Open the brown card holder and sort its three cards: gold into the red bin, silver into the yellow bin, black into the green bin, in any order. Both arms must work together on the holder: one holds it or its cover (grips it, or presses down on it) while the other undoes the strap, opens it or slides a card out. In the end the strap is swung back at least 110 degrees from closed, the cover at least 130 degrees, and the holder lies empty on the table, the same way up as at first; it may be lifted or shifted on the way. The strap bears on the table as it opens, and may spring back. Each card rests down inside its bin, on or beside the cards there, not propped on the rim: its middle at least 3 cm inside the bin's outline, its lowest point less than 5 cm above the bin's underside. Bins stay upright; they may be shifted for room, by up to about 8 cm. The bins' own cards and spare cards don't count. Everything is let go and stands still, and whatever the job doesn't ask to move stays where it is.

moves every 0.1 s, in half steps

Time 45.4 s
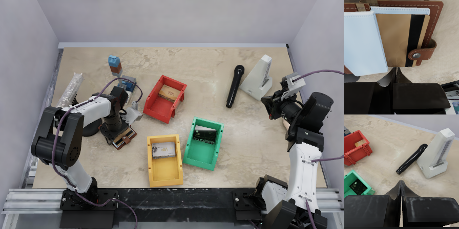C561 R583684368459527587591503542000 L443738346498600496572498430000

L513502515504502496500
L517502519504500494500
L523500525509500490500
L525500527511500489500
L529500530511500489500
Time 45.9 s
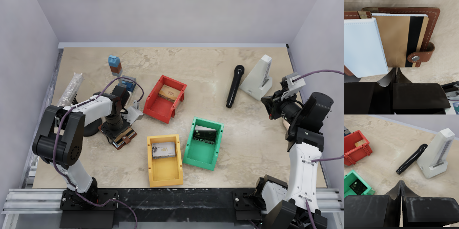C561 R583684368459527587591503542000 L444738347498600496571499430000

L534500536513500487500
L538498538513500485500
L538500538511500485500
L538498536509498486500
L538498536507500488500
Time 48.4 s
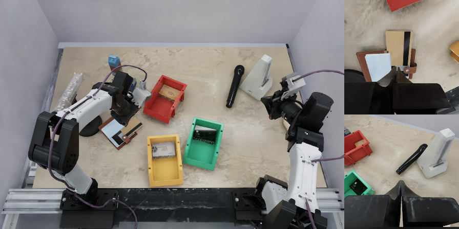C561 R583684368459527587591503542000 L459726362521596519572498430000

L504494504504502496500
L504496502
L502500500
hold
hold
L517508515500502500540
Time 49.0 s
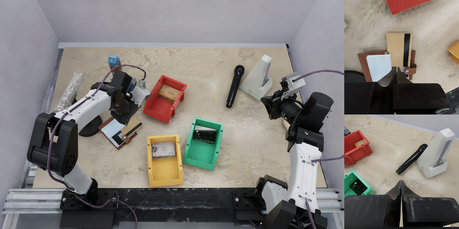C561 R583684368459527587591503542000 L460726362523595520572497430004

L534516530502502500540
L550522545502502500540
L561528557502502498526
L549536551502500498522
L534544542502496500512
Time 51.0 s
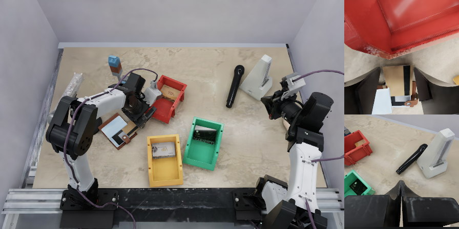C561 R583684368459527587591503542000 L469738371525595521570498429063

L498504500
L498504500
L498504500
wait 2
L498504498
L498504496
L498502496
L498502496498500502494
L498504496498500502494
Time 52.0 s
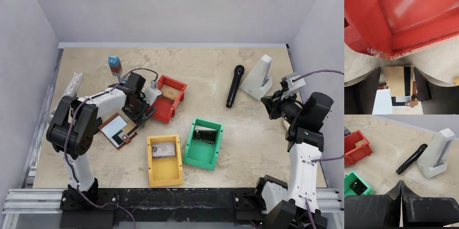C561 R583684368459527587591503542000 L469738372524595521570498429060

L498502496498500500488
L498502494498500500488
L498502494498500500488
L498504494498500500488
L498502494498500500494
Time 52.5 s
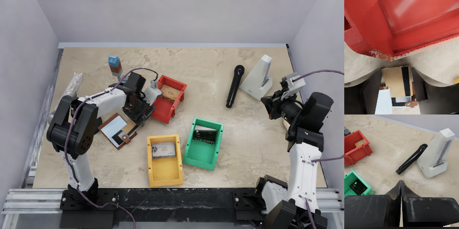C561 R583684368459527587591503542000 L469738372524595522570498429055

L498502494498500500494
L504502498498500500494
L508500502498500500504
L518492507
L525486511
L526458509
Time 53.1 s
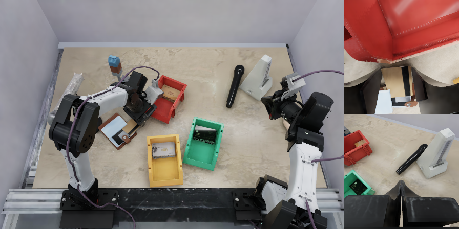C561 R583684368459527587591503542000 L470738373523595520570498429055

L522432505
L509392516508496492500
L502358538517492487500
L511334561529486479500
L520316577539482474500
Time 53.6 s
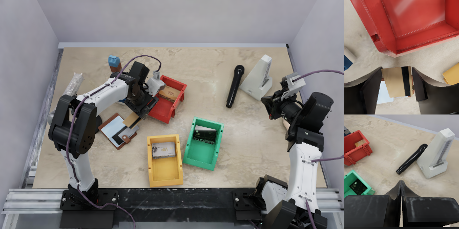C561 R583684368459527587591503542000 L472726377524594523572498431055

L546318584548474466500
L570326586552472463500
L595346589554468459500
L617354598562466457500
L627382607562466457500
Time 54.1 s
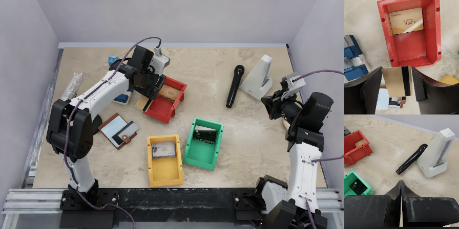C561 R583684368459527587591503542000 L486708389533582547582500442055

L622410613560466459500
L598442609550470467500
L577462598544474472500
L548446575535482478500
L531424558533486480500
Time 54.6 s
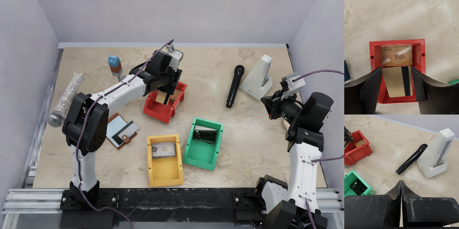C561 R583684368459527587591503542000 L501713400534571561588499452055

L520412545531490484500
L516412539527494485500
L516416533525496485500
L517420529523496487500
L513428525521496489500
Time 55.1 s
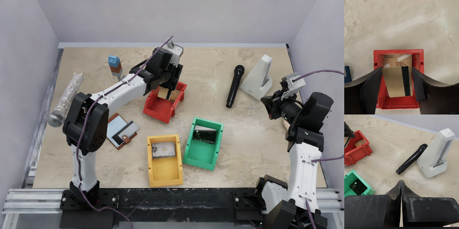C561 R583684368459527587591503542000 L503708404535565567589499455055

L507444514516498491500
L504460506510498495500
L500472500506500496500
L498482498
L498492496
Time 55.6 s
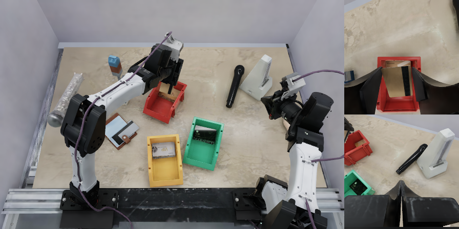C561 R583684368459527587591503542000 L503702406536560572590499456055

L498502496
L498506496
L498508496
L498508496
L498508496
L498508498
L498508498
L500508496
L500506498
L498538496
L498568496500500500500
L498596496
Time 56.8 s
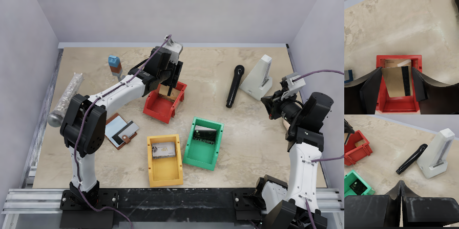C561 R583684368459527587591503542000 L503707405536561571590499456055

L500600500502498498500
L507578510506498496500
L509568516506498496500
L509556516
L505546510
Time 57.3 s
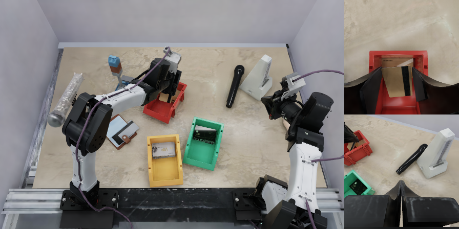C561 R583684368459527587591503542000 L503716405537558572590498456055

L504536508
L502534506
L500538502
L500540502
L498538500496498504500
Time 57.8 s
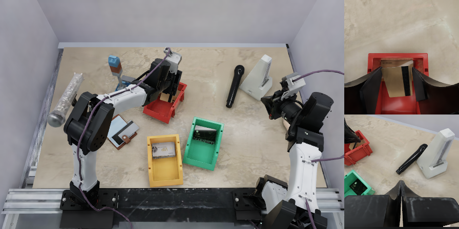C561 R583684368459527587591503542000 L503718406537557573590498456055

L498528498
L498512498
hold
L502494502
L500494502
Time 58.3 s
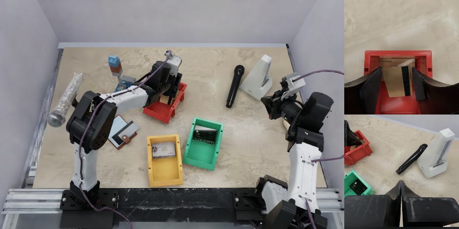C561 R583684368459527587591503542000 L503721405536559572590499456055

L500496500
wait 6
L500496500500500500514
L500496500500500500510
L500496500500500500508
hold
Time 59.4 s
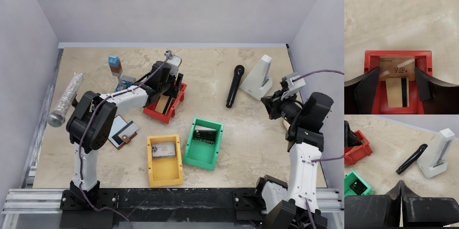C561 R583684368459527587591503542000 L503721405536559572590499456065

hold
hold
L500480500
L500464500
L496430496496502502500
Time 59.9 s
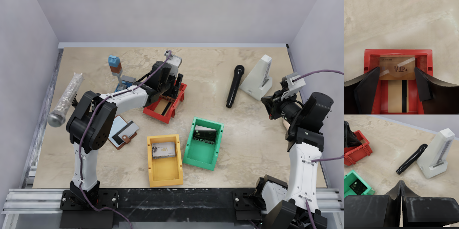C561 R583684368459527587591503542000 L503721405535561571590499456065

L494392496494506504500
L460392460487512509500
L424414422479518515500
L390460382469524522500
L367500367460526528500
